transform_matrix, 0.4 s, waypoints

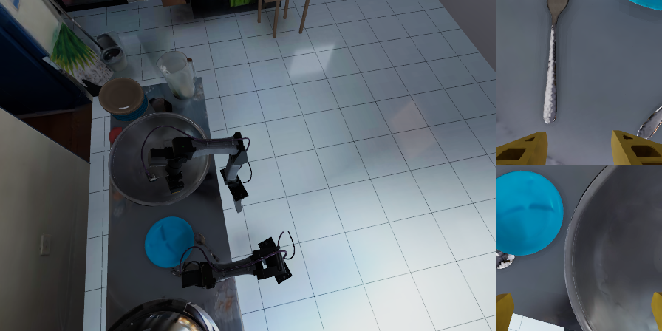R 275 -277 325, 49 0 -87, 0 -100 0, 93. L 337 123 95, 27 -12 -96, -66 -75 -10, 39. Camera 125 181 1302, -18 -34 -93, -88 47 0
right matrix: 0.874 -0.002 0.485 0.275 -0.001 -1.000 -0.004 -0.277 0.485 0.003 -0.874 0.325; gripper: 0.093
left matrix: 0.702 -0.659 0.272 0.337 -0.655 -0.746 -0.116 0.123 0.279 -0.096 -0.955 0.095; gripper: 0.039

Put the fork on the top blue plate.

left matrix: 0.623 -0.722 0.300 0.366 -0.713 -0.683 -0.162 0.122 0.322 -0.113 -0.940 0.097
